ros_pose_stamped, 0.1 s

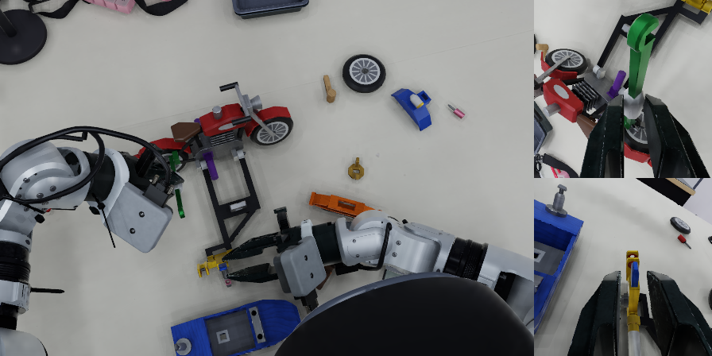R 200 60 54, 9 97 -23, 89 2 45, 18. L 303 104 100, 3 -61 -80, -46 70 -55, 13. Camera 76 54 684, 33 -10 -94, -28 -96 0
right_pose: {position: {x: 0.1999, y: 0.0595, z: 0.0536}, orientation: {x: -0.436, y: -0.650, z: -0.547, w: 0.295}}
right_gripper: {position: 0.0185}
left_pose: {position: {x: 0.3034, y: 0.1040, z: 0.1002}, orientation: {x: 0.230, y: -0.919, z: 0.313, w: 0.063}}
left_gripper: {position: 0.0131}

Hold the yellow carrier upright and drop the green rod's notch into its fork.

right_pose: {position: {x: 0.2017, y: 0.0676, z: 0.0507}, orientation: {x: -0.438, y: -0.651, z: -0.546, w: 0.293}}
right_gripper: {position: 0.0193}
left_pose: {position: {x: 0.3033, y: 0.1040, z: 0.1002}, orientation: {x: 0.230, y: -0.919, z: 0.313, w: 0.063}}
left_gripper: {position: 0.0000}
